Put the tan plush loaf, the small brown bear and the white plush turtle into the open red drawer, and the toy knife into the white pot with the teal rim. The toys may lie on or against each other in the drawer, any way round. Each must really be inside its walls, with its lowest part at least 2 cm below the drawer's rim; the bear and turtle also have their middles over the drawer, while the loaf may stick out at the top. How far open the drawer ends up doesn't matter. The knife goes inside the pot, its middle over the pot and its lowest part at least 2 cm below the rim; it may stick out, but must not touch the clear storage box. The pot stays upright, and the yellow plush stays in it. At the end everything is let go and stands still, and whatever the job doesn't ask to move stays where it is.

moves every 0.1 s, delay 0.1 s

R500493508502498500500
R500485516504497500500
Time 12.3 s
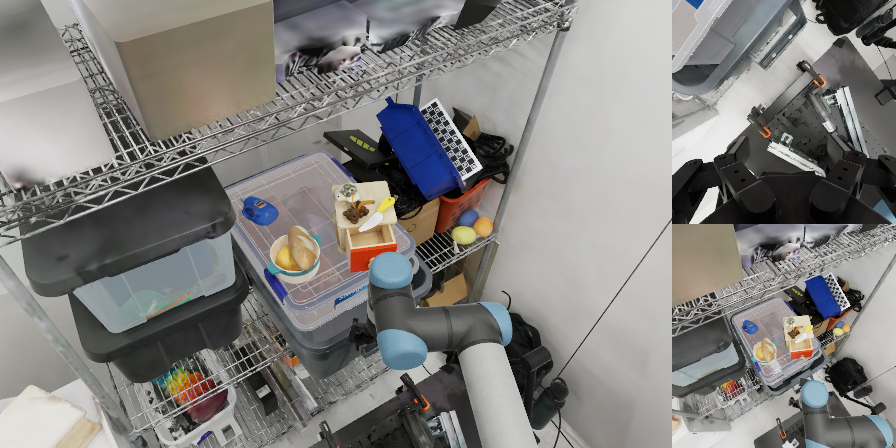C548 R527758386502600498598498481085

R500472531508494500500
R500461543511492500500
R500452555514489500500
R500446563516488500500
R499445569517487500500
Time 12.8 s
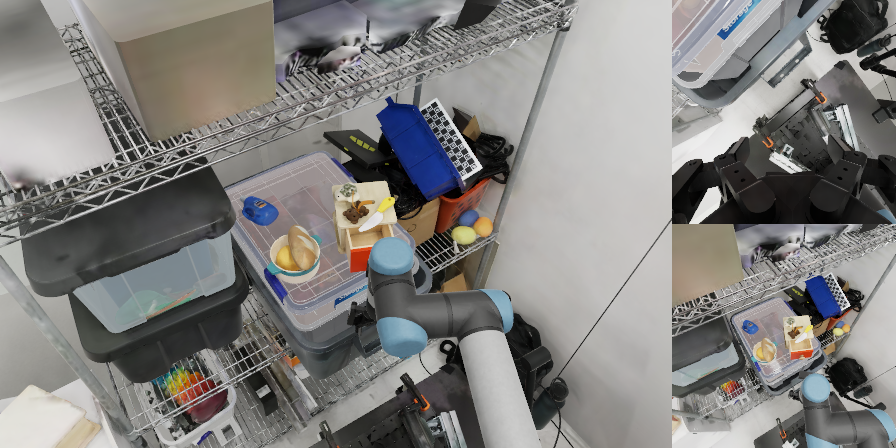C548 R526750395501600507599500487085

R498446573518487500500
R497449576519486500500
R497452579519486500500
R496456580519486500500
R495460580518486499500
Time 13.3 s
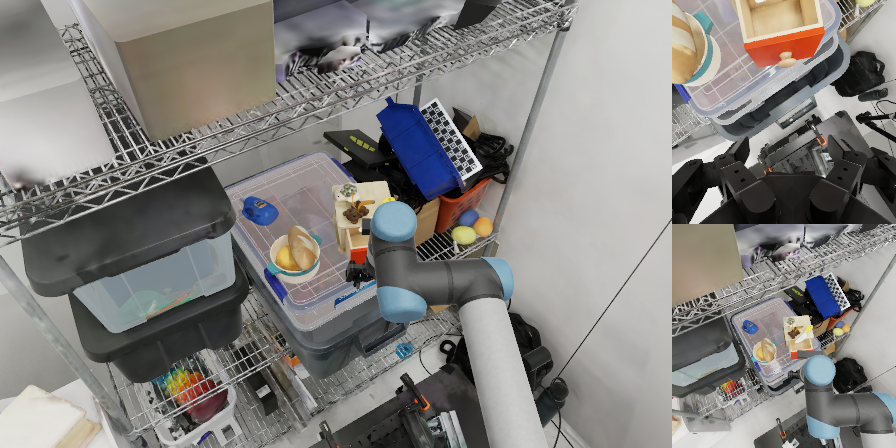C548 R525734417498597525600502502085

R495466574517488499500
R496471568515489500500
R497478555512491500500
R498483544510493500500
R499489529506495500500
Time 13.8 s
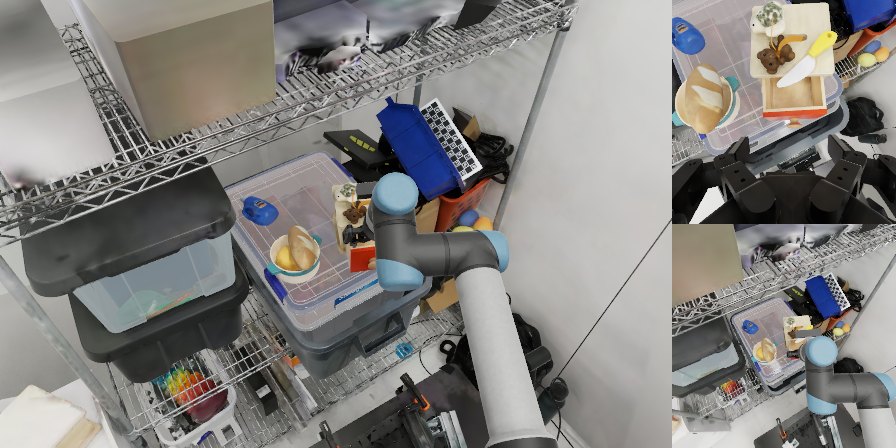C548 R522723438494591541599500514085

R499494518504497500500
R500497510
R500499505
R501500503
hold
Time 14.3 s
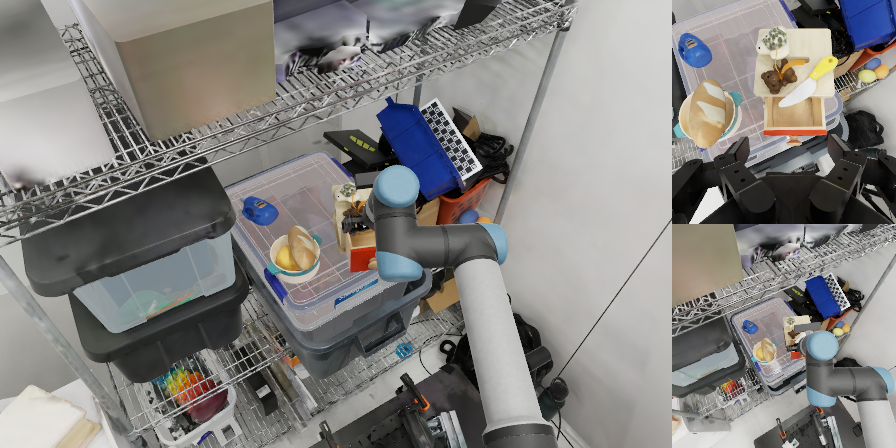C548 R522721444492589545598500518085

hold
hold
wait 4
R500508505495500499493
R501515510490500499493
R502527520482501497481
